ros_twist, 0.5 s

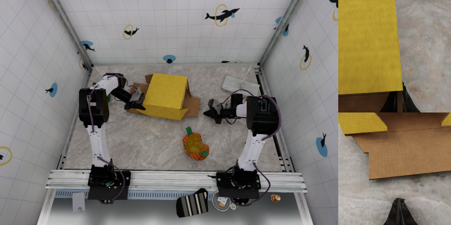R 365 -184 16, 27 84 -48, 95 -32 -2, 0. L 363 166 79, -21 -74 -64, -97 25 3, 3. Camera -165 -14 946, 50 4 -87, 2 -100 -3

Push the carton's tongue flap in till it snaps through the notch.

right_twist: {linear: {x: -0.001, y: 0.004, z: -0.001}, angular: {x: 0.00, y: 0.00, z: 0.01}}
right_gripper: {position: 0.000}
left_twist: {linear: {x: 0.002, y: 0.004, z: -0.004}, angular: {x: -0.04, y: 0.01, z: 0.00}}
left_gripper: {position: 0.000}
